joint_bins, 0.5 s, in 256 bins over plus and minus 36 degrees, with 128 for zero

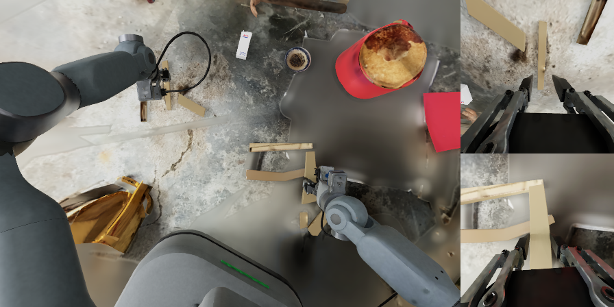R joints -10 57 -78 86 101 -23 37, 394 -92 56, 22 12 -97, 42 -91 -2, 42. L joints -9 -38 106 -55 30 -23 15, 451 546 82, 14 9 -99, -56 83 0, 39. Camera 295 184 1011, 5 2 -100, 47 -88 0

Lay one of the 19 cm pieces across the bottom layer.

133 156 132 114 130 111 131 0 128 128 128 128 128 128 128 94
